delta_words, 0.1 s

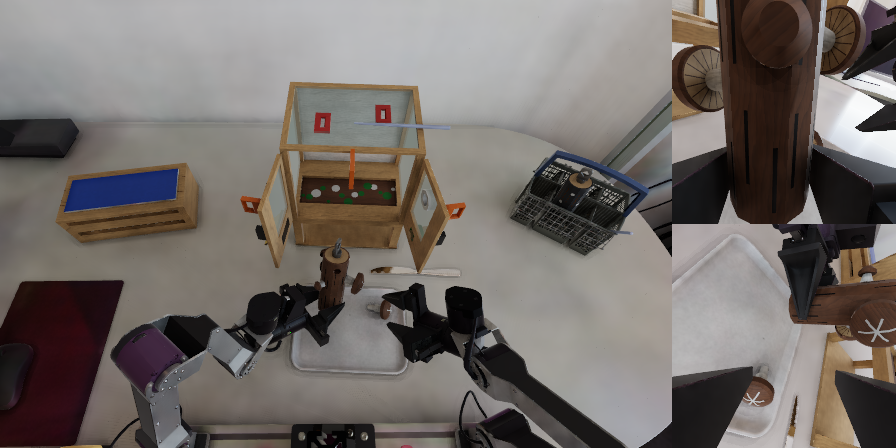R 118 736 237, -65 57 50, -19 -76 62, 68. L 2 772 278, 80 30 51, 58 -23 -78, 51. Camera 848, 1 85 52, 100 -1 0

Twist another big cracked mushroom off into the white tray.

R left 5 up 19 away 2 tipaway 7 ccw 2 tipleft 7 open 2 L left 2 up 3 away 5 cw 2 tipright 3 close 41
